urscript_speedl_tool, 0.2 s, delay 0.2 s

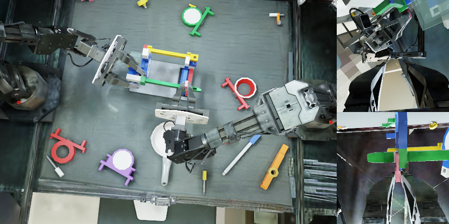R 54 882 288, 15 25 96, -99 1 16, 8. L -79 819 283, 87 18 -47, 49 -44 75, 29. Camera 1031, 0 97 23, 100 0 0

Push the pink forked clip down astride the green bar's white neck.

speedl(in_tool([0.002, -0.002, -0.002, 0.00, 0.01, -0.02]), a=5) # right
rq_move(148) # right
speedl(in_tool([0.000, 0.000, 0.000, 0.00, 0.00, 0.00]), a=5) # left
rq_move(139) # left
